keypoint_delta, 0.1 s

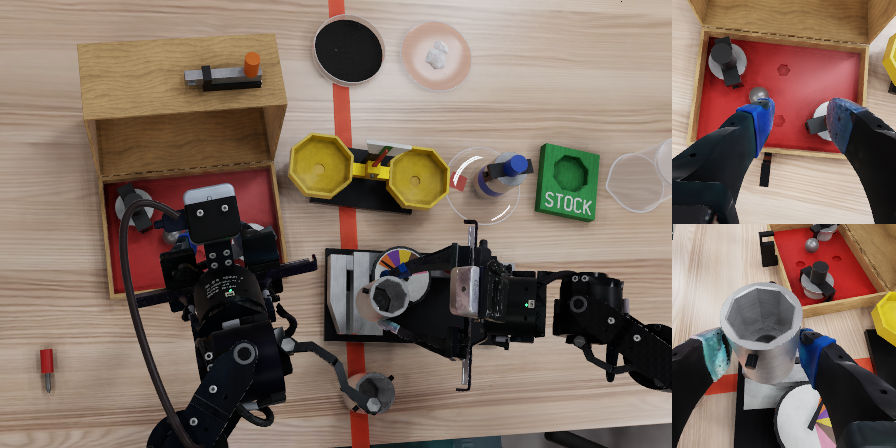R 207 768 89, -91 41 8, 8 0 100, 40. L 35 762 149, -10 75 66, 97 -7 23, 34. Camera 873, 20 96 21, 98 -20 0

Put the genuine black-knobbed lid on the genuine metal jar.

R500500500503500540497501460 L494509514474504500472503478
